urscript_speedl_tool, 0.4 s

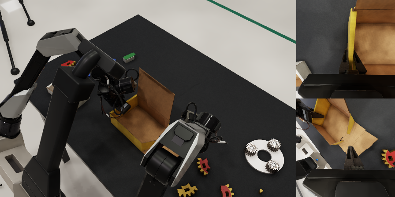R 86 865 542, -31 78 54, 90 43 -10, 0. L -102 932 737, 25 94 23, 68 -1 -73, 9. Camera 964, 0 76 65, 100 0 0

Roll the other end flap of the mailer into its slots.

speedl(in_tool([-0.059, 0.071, -0.021, -0.04, -0.01, 0.44]), a=5) # right
rq_move(255) # right
speedl(in_tool([0.000, 0.000, 0.000, 0.00, 0.00, 0.00]), a=5) # left
rq_move(255) # left
